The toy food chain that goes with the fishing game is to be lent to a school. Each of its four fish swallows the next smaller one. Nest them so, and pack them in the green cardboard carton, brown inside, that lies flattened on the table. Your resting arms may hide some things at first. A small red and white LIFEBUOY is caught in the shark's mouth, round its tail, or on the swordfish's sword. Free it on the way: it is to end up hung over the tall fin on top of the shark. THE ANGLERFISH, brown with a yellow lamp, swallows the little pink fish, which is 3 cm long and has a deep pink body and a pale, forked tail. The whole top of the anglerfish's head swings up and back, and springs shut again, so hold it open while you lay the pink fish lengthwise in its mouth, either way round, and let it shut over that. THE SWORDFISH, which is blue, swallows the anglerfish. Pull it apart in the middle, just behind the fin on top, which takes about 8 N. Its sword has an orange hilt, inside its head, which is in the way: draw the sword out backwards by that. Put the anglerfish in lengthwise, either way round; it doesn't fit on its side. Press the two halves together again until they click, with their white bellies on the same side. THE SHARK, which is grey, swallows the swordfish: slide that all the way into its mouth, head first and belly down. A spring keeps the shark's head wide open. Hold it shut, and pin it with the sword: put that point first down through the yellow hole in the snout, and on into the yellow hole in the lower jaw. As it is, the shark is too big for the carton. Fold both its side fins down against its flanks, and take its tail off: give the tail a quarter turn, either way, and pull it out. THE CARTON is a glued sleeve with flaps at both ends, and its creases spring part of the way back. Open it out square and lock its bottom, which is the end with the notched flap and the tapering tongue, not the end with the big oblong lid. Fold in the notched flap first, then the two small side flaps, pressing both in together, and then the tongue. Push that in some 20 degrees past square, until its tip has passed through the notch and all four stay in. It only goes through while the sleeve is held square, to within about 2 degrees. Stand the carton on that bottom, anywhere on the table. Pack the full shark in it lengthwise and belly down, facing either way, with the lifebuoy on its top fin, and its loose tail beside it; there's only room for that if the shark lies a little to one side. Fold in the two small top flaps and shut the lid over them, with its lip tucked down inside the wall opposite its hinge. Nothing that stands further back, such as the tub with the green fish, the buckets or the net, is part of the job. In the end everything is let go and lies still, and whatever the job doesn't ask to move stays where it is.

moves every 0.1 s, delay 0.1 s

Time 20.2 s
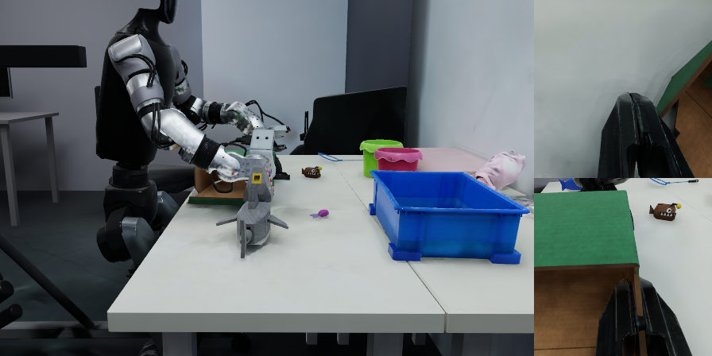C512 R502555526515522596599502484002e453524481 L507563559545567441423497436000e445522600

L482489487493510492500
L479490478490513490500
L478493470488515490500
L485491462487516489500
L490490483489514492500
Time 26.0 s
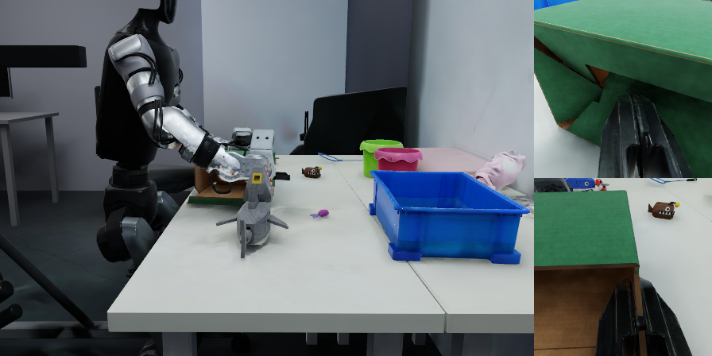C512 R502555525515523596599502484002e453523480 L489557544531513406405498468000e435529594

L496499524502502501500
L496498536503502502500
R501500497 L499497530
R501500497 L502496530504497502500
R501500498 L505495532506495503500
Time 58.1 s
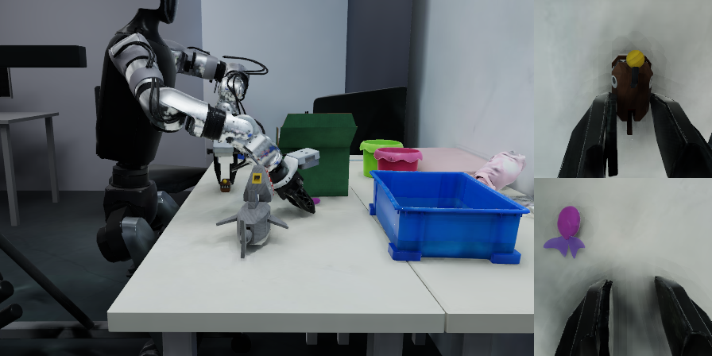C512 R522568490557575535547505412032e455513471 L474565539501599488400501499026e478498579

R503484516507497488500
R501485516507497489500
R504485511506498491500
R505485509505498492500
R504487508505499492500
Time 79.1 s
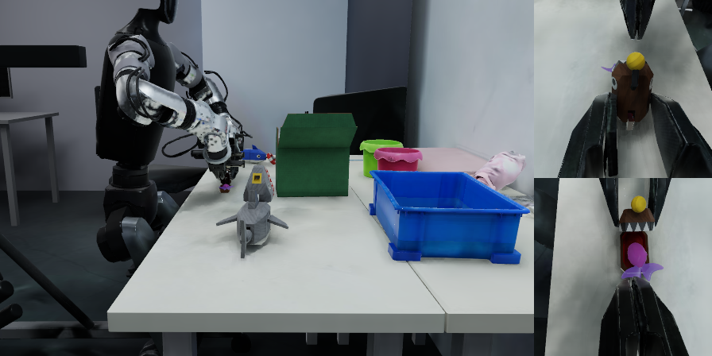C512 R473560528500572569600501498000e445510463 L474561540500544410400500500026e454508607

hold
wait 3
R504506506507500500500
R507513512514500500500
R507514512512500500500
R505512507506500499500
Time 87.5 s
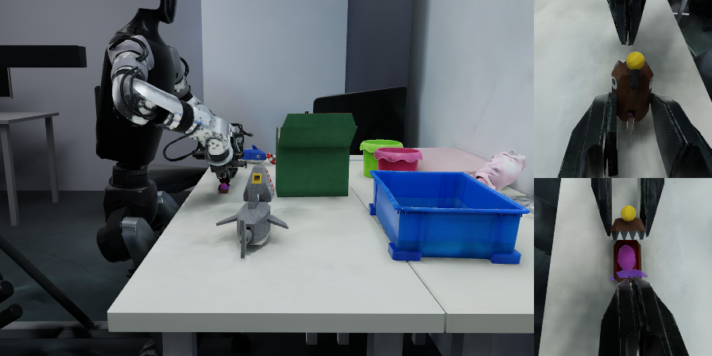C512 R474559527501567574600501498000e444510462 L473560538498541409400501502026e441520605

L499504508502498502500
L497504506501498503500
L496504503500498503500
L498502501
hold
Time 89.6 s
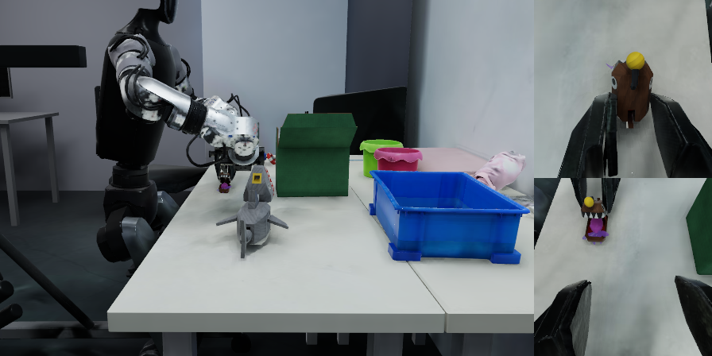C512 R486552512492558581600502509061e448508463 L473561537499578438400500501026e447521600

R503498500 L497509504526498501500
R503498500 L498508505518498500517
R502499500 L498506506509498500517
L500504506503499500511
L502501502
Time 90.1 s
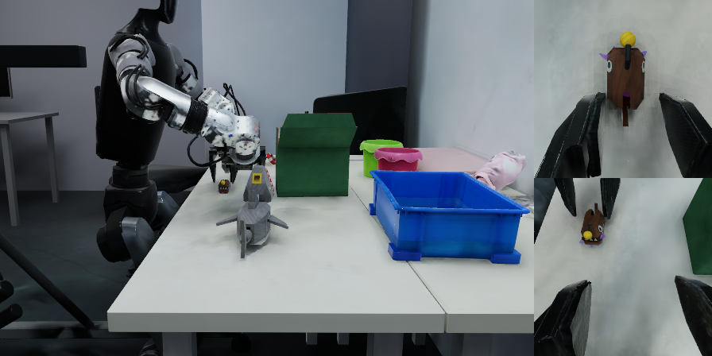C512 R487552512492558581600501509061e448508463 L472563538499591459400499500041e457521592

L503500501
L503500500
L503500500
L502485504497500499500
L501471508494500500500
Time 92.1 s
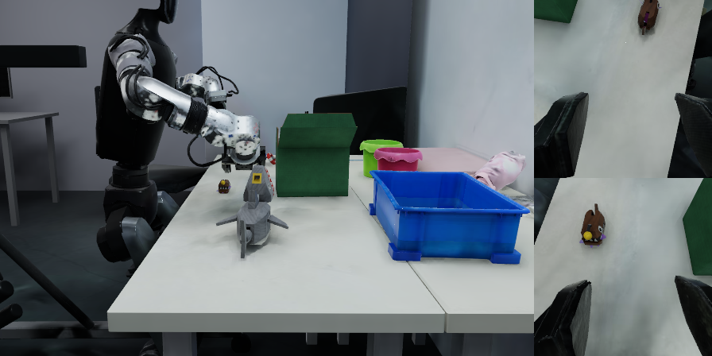C512 R487552512492558581600501509061e448508463 L470539572529572436405513472064e412509610

L499483540493490497500e480490495
L500487529495493497500e489488500
L500486529495493498500
L500485532494491497500
L500483540493488497500
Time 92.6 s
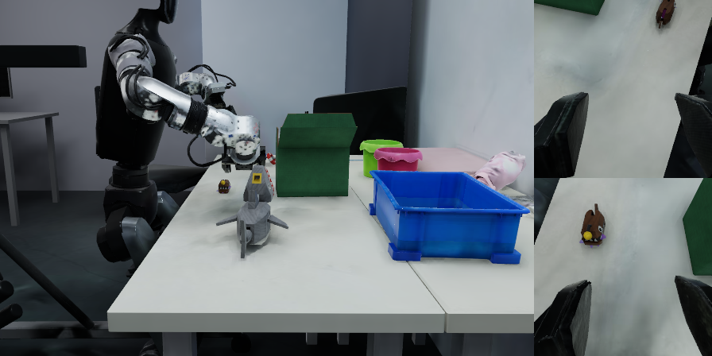C512 R487552512492558581600501509061e448508463 L470535583538566435409515462064e407507608

L499487529495491498500
L499487530495491499500e496485504
L499487534494489499500e496482506
L501484541493487498500
L503486530495490497500
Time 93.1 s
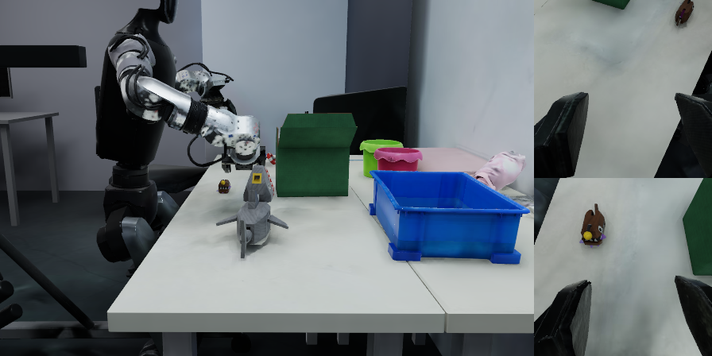C512 R487552512492558581600501509061e448508463 L470530597547560436415513449064e405504609

L502487531496490498500
L502487536496488498500e502486506
L502486543495485498500e504484508
L501489530496489498500
L503490531496487498500
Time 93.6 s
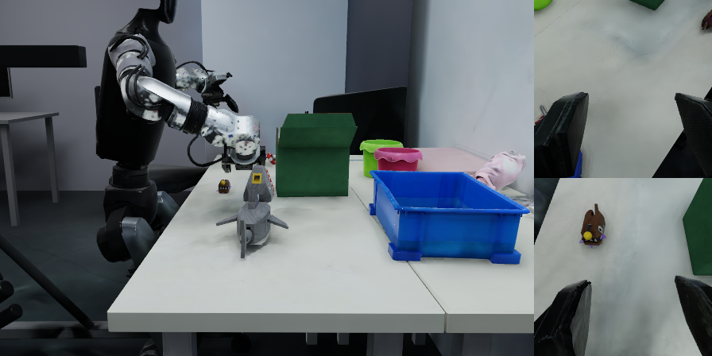C512 R487552512492558581600501509061e448508463 L471525613560555442426510434064e407500611

L503491536496486499500
L504491540496485499500
L503496542496482500500e510489507
L503501543496480500500e511489507
L502502534497484500500
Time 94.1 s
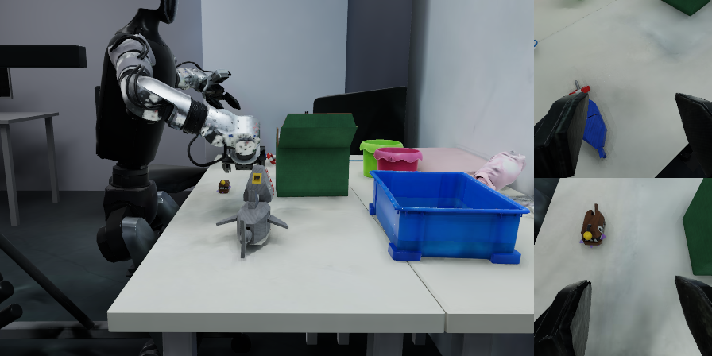C512 R487552512492558581600501509061e448508463 L473524627571552452441507420064e411499613

L503511531497483500500
L503520530498482502500
L502519526499485503500
L498527519499487504500
L496534514499487504500
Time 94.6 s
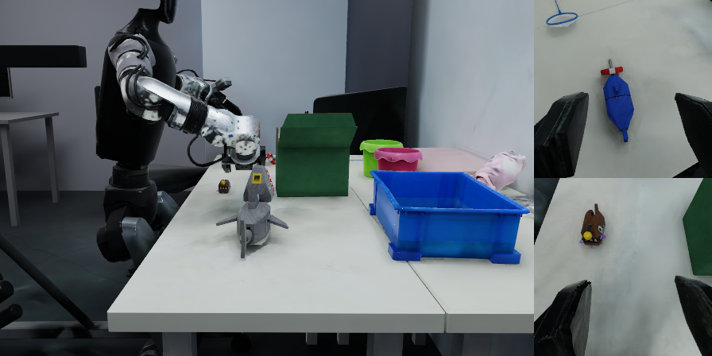C512 R487552512492558581600501509061e448508463 L475530638579551466458504409064e414500615

L497537511499488504500
L497526509500491503500
L496522506501493503500
L495520503501495503500
L496518502500496502500
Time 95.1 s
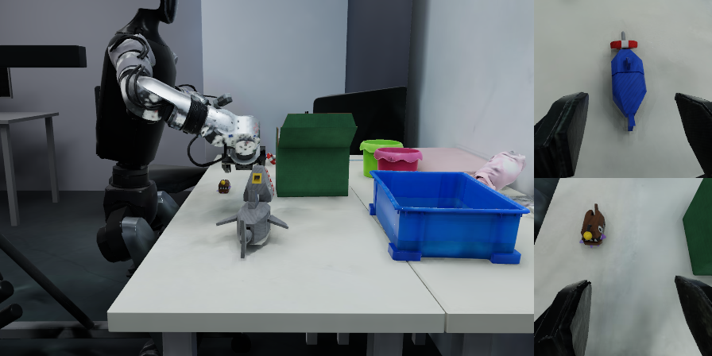C512 R487552512492558581600501509061e448508463 L475544640581554476472500404064e416506613

L496515503501496502500
L495513503501496502500
L495510503501497501500
L497506503
L496505504500497501500
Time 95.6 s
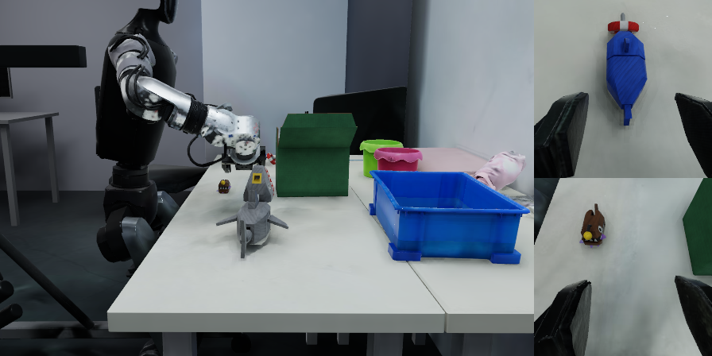C512 R487552512492558581600501509061e448508463 L475551639581555478475499403064e416509611

L496506504500497501500
L496506504500497501500
L496506504501497501500
L496503505
L497501505
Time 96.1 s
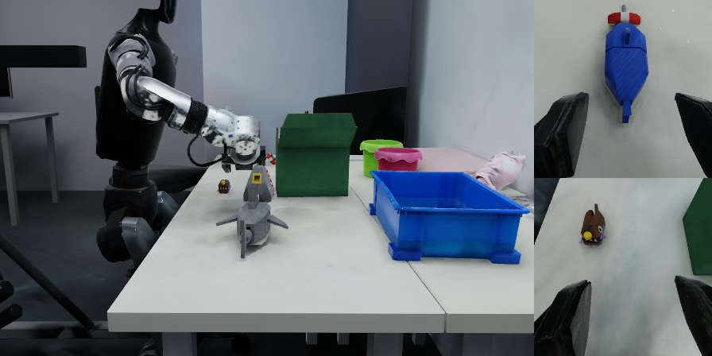C512 R487552512492558581600501509061e448508463 L475553639581556479476499403064e417511611

L497499504
L496499505
L496498505
L497498504
L497498504
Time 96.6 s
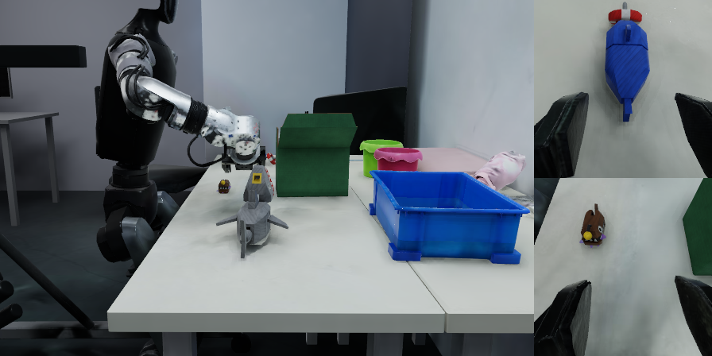C512 R487552512492558581600501509061e448508463 L474554639580556480477499403064e417511611

L499498503
L500498502
L500498502
hold
hold
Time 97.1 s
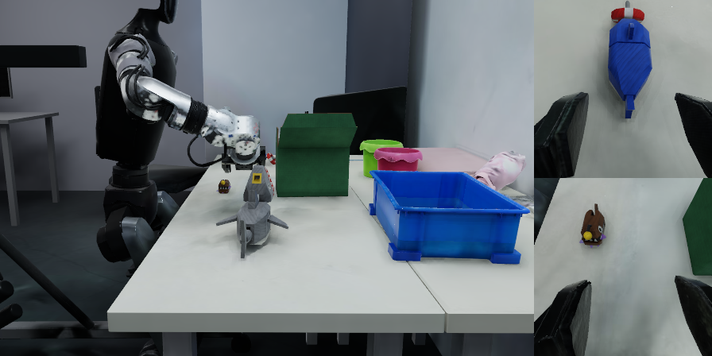C512 R487552512492558581600501509061e448508463 L474554640581556481478499403064e417511611

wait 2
L510511497500501500500
L521521494
L520523492500503501500
L511523493500502503500
L508520494500501504500
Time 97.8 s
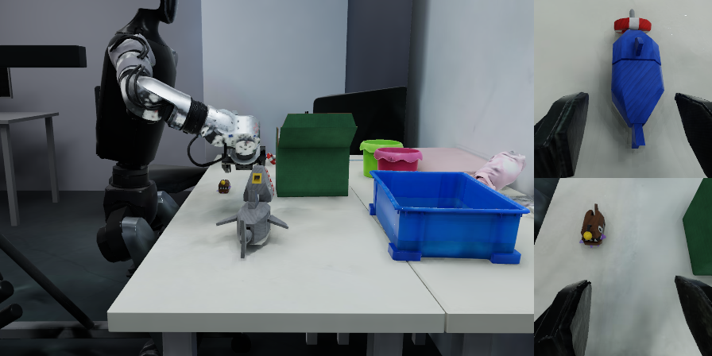C512 R487552512492558581600501509061e448508463 L481558639582554481478500403064e424514610

L511518492500501503500
L513517492
L508513493500502502465
L502509495500502502465
L498506496500502502478
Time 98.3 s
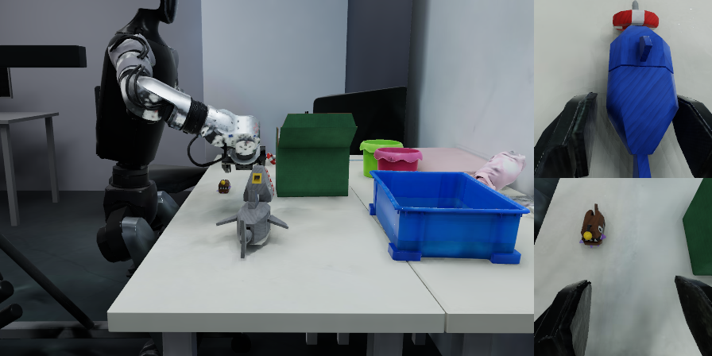C512 R487552512492558581600501509061e448508463 L486563638581555481478500402047e431516610

L499505496500502502487
L500504496500502502487
L500504495500502502487
L500497496501502509490
L501490496503501517490
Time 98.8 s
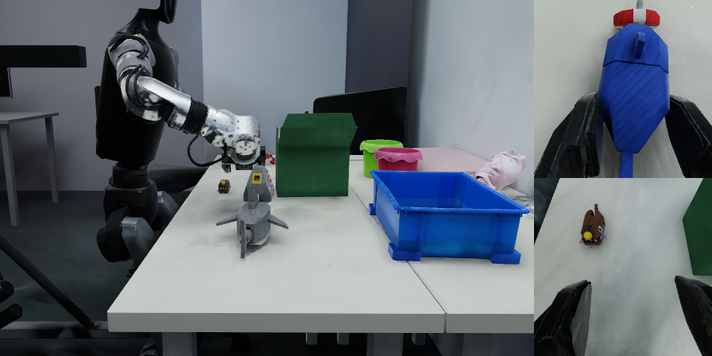C512 R487552512492558581600501509061e448508463 L486563638581555481478500403042e432516610

L507484493504501521490
L512481493504499521490
L519480493504500519490
L518484493504499520490
L517490493504498519490
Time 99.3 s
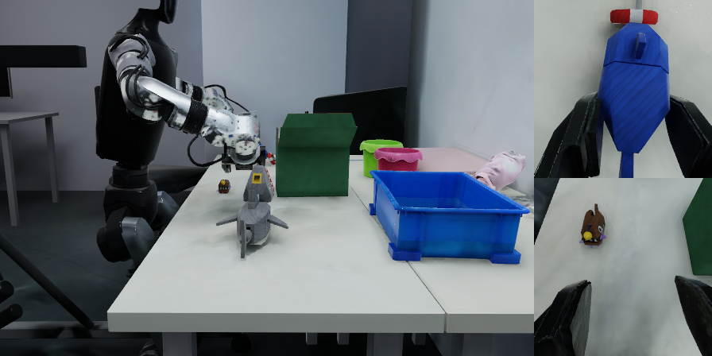C512 R487552512492558581600501509061e448508463 L489557636557581485475500403042e429506615

L515494495504498518490
L513500497504498514490
L510503500503498511490
L497502505502499506490
L486500507
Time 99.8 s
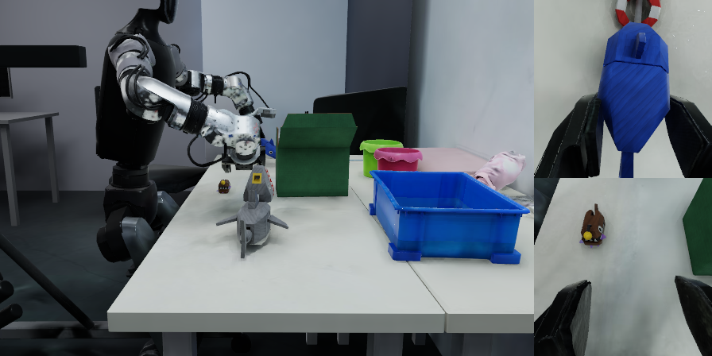C512 R487552512492558581600501509061e448508463 L496555633540591489476499403042e441502615

L481495508500500498490
L489488504500501494490
L496485503500501492490
L503486502500501492490
L505486502499501490490
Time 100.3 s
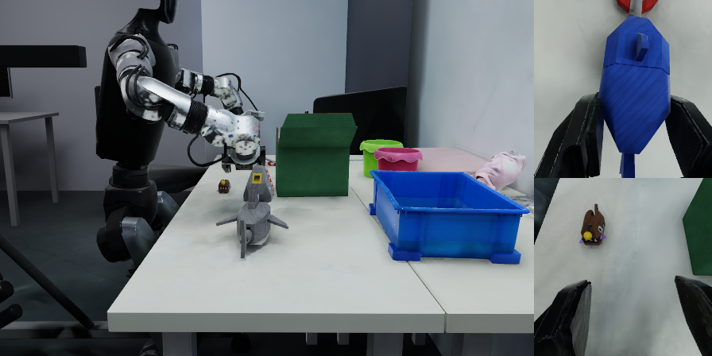C512 R487552512492558581600501509061e448508463 L485556636536593490477498403042e434501617

L504486503499500489490
L503487503499500489490
L505486501498501488490
L505487502499501488490
L503488502499500489490
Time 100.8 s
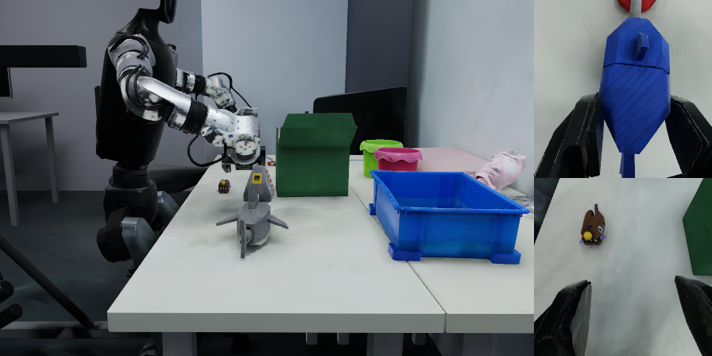C512 R487552512492558581600501509061e448508463 L483555637545589488477499403042e428500617

L506488501499500491490
L508489501500500493490
L509491501500501495490
L507493501500500496490
L506494502500500497490
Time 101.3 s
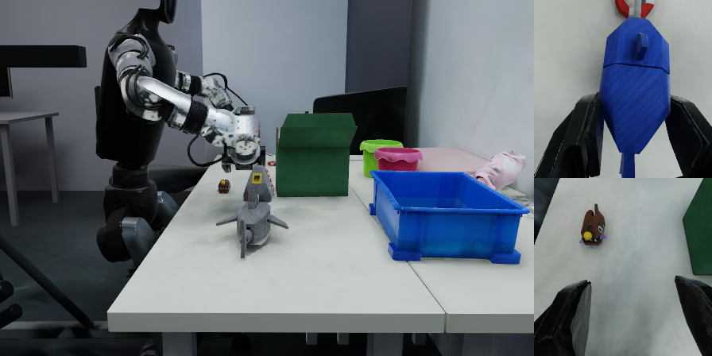C512 R487552512492558581600501509061e448508463 L482553637550586487477499403042e425501616

L505494502
L504495502
L503496501
L502497500
hold
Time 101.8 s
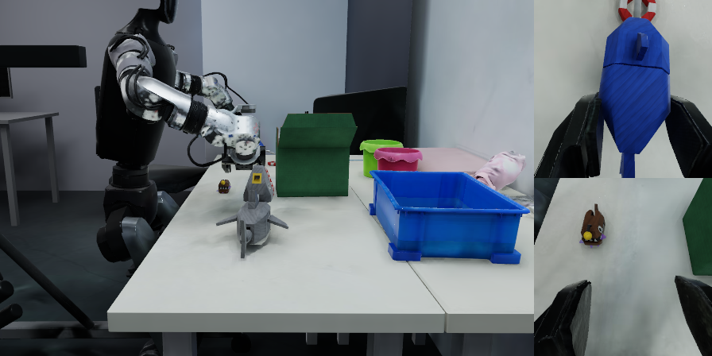C512 R487552512492558581600501509061e448508463 L484552638552584487477500403042e425501616

hold
hold
hold
R501499511500502500500 L501501485499506499490
R502498523500504500500 L502502470498512498490
R501498526500504501500 L503502465497513497490
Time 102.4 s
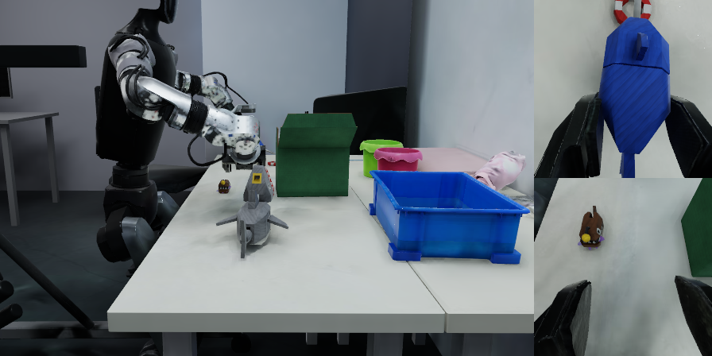C512 R488552514494557582600501507061e448508463 L484552635552584485473499404042e425501616

R500499527499504501500 L504502462496514496490
R501499527499505501500 L504502460496515496490
R500499525499505501500 L504502463496514496490
R499501515 L502503462496514497490
R499501506 L502504460496515497490
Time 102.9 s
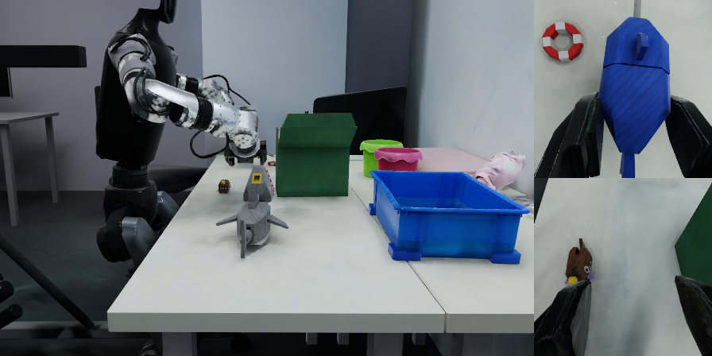C512 R489550525500558582600501500061e450509465 L485552619551580469453496412042e422502616

R499500502 L501504462496514497490
R498500502 L501504461496514497490
R498500502 L502504459496515497490
R498500501 L502504462496514497490
L500505462496515497490
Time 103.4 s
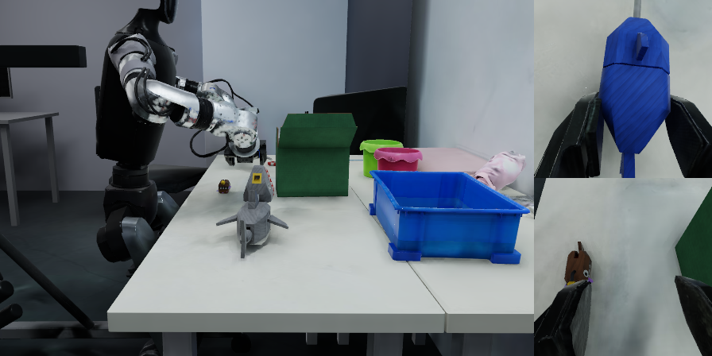C512 R489551526500558581600501499061e450510465 L486553603546576454435493424042e422504615

L500505460496516497490
L500505462496515497490
L499505460496515498490
L498506458496515498490
L499504461496514498490
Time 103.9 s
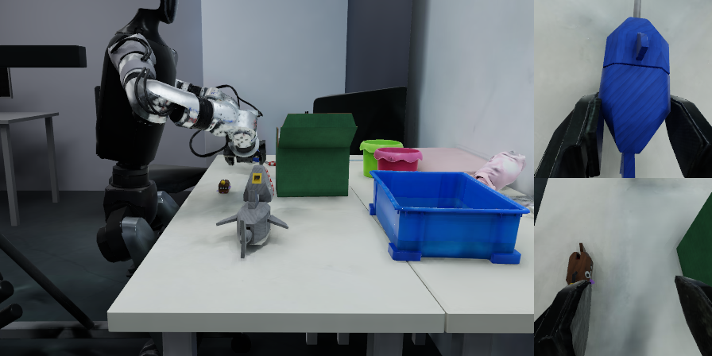C512 R488550526500558582600501499061e450510465 L487554589540571442422493438042e425507614

L498505460496515498490
L499505458496516497490
L498505460496515498490
L497505460496516498490
L497505458496517498490
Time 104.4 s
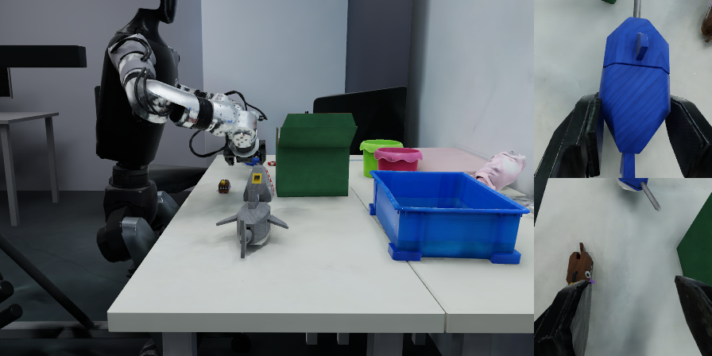C512 R488551526500558581600501499061e450510465 L488555571528566430409494458042e432513611

L498505461496515498490
L497506462496515498490
L497506462496515498490
L498505463497514498490
L497504475498510499490
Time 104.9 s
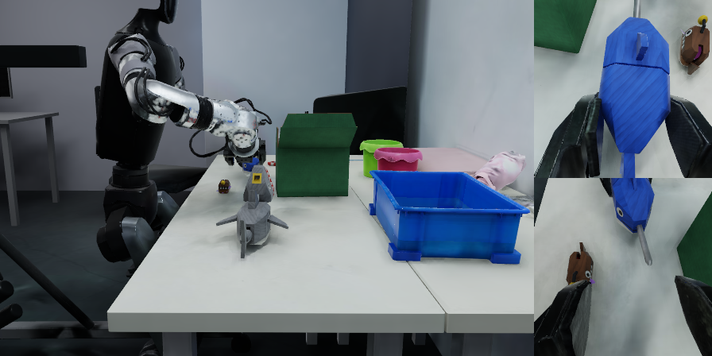C512 R488551526500558581600501499061e450510465 L489556555515561422402496479042e439518607

L497503479498508499490
L498502480498508499490
L498501478498509498490
L498501481498508499490
L498501483498507499490
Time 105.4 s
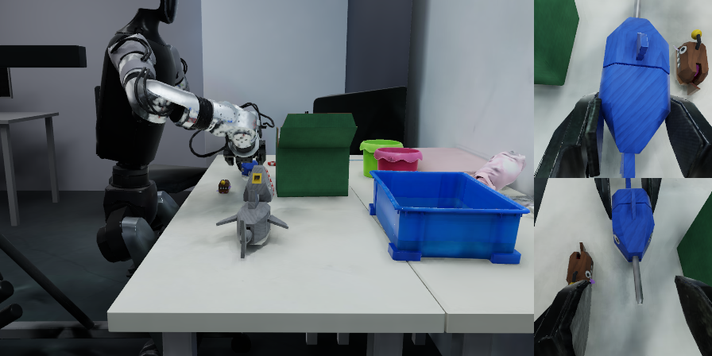C512 R488551526500558581600501499061e450510465 L489558547507559420401497489042e444521603

L498500485498505499490
L498500487499505499490
L498499487498505499490
L499499487498505498490
L498499486498505498490
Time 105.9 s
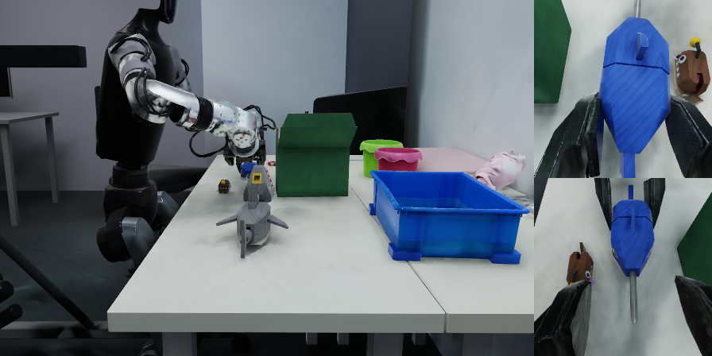C512 R488551526500558581600501499061e450510465 L489558544503558418400498494042e446522601

L498498488499504499490
L498498491499504499490
L498498493499503499490
L498498493
L498498492
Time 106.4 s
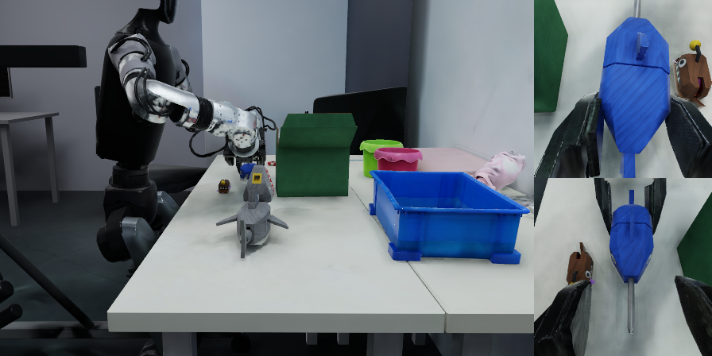C512 R488551526500558581600501499061e450510465 L489559543502558418400498496042e447522600

L498498492
L499498495
L500498497
L500499498
hold
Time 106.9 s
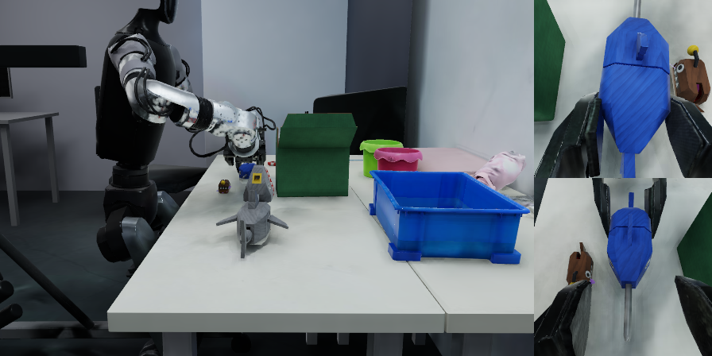C512 R488551526500558581600501499061e450510465 L488558541501557418400499498042e447522599

hold
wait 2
R501506508
R501511516
R501510512
R502511509499501499500
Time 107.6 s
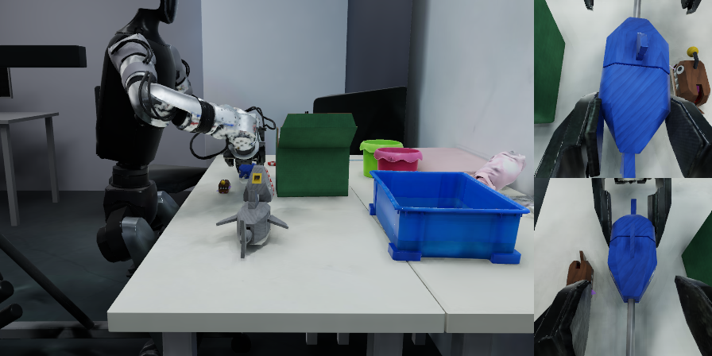C512 R488552529499556583600503499061e451511466 L488558541501557418400499499042e447522599

R502511510
R502511512
R501508507
R502506505
R502505506499501499500
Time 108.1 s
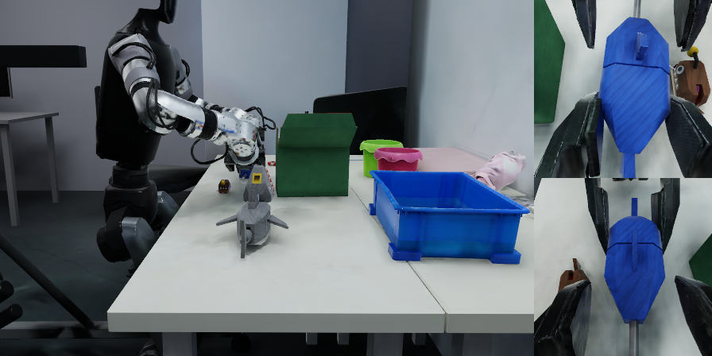C512 R488556534500556583600503498061e452515469 L488558541501557418400499499042e447522599

R501505507
R501505506
R500505505
R501506505
R501505506
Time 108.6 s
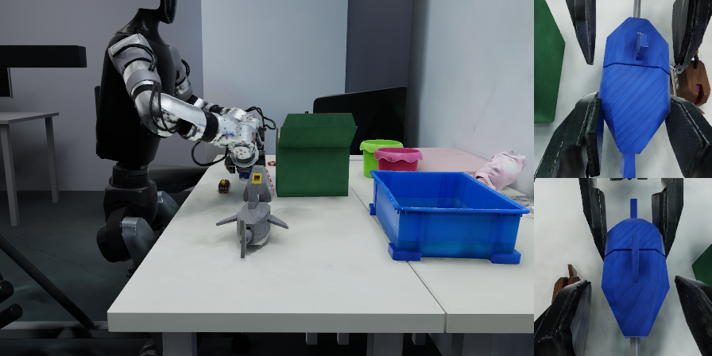C512 R488558536501556583600503497061e453516471 L488558541501557418400499499041e447522599

R501504504
R501502502499500499467
R501501501499500499467
R500500501499499499479
R499500501500499500488
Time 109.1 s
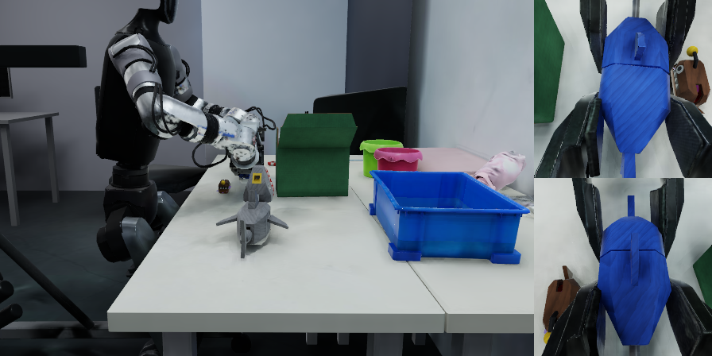C512 R489559537502557582600502496041e453517472 L488558541501557418400499499041e447522599

R500500501500499500488
R500500501500499500488
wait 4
R499499498 L500499503
R499499494 L500500506
R499499491 L501500509
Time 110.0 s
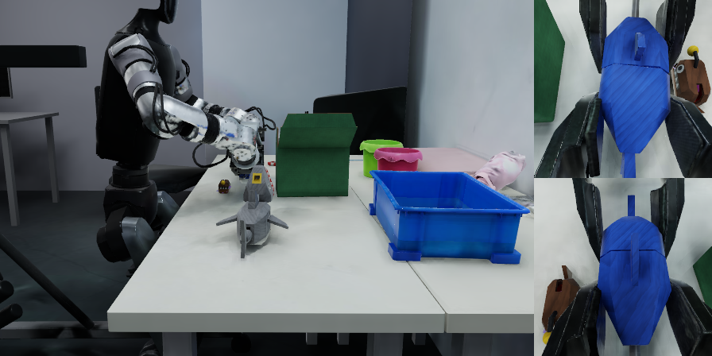C512 R489559537501557582600502497041e453517472 L488558541501557418400500499041e447522599

R499500488 L501502513
R499497485506500500490 L501507524507493503490
R500495481513499501490 L501512534513488506490
R502492478518499501490 L504517531513488505490
R503484485523499499490 L501514509504496502490
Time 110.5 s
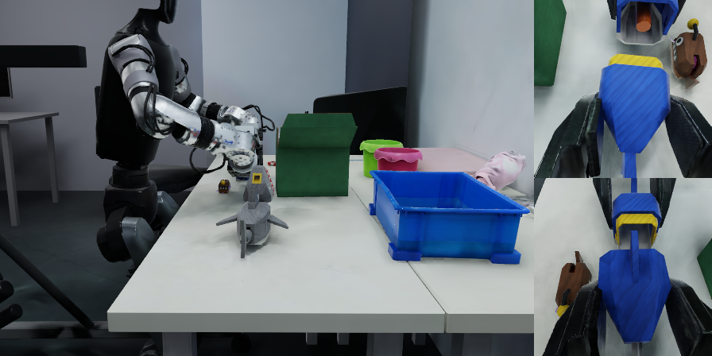C512 R487558533498549587600503501040e451517471 L488560548503562422400496493041e445521602

R503484485523499499490 L501511503501498500515
R502485484522499500490 L500508503501499500515
R503490488515500500490 L499488502501499500511
R503495492507501500490 L499473503
R502498495 L499461501
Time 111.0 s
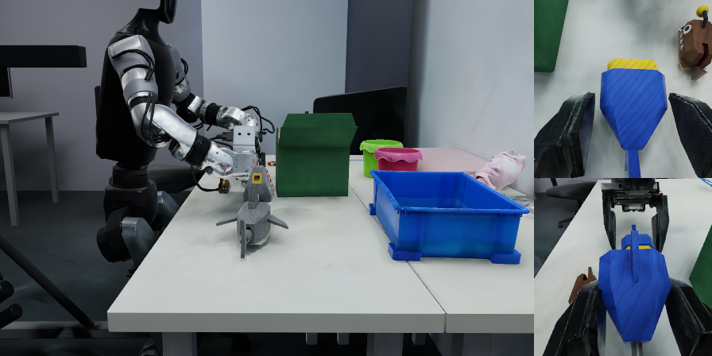C512 R487553529494523597600503506041e449522474 L488562549505564423400497491055e445521602

R502499498 L499470500
R502499498 L498482486499501501466
R502499498 L497492476498503500466
R501499499 L496497472498503500479
L497502484500502500495
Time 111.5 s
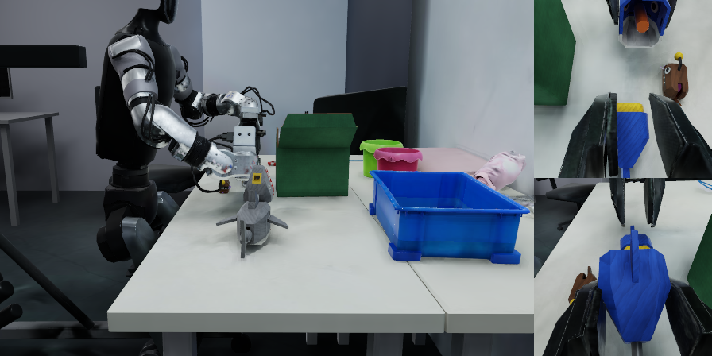C512 R487553528494521598600502505041e449522475 L488550544503562421400497494024e447518603

L498502488
L499501488501501499500
L498500487
L499501490500501500500
L499501492
